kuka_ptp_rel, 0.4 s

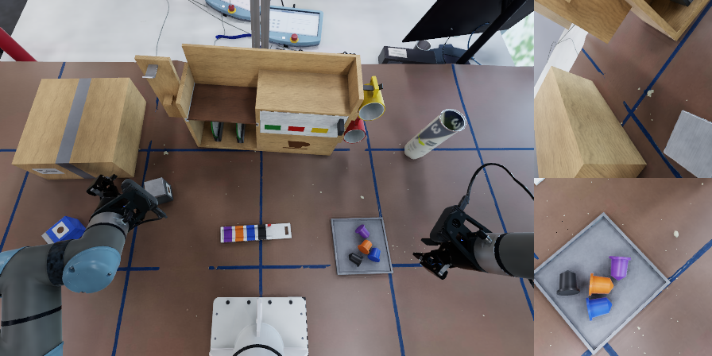R joints 20 -119 132 -51 98 29, 237 -422 153, 11 13 -98, 75 -66 0, 43. L joints -14 -90 -122 -92 -51 -36, 419 367 148, 72 26 -64, -43 -55 -71, 76. Camera 196 -10 811, 34 -2 -94, -2 -100 2

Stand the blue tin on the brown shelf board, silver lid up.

L: PTP_REL {A1 -1.17, A2 18.30, A3 4.90, A4 -33.96, A5 -11.38, A6 0.93}
L: GRIP(76.2)
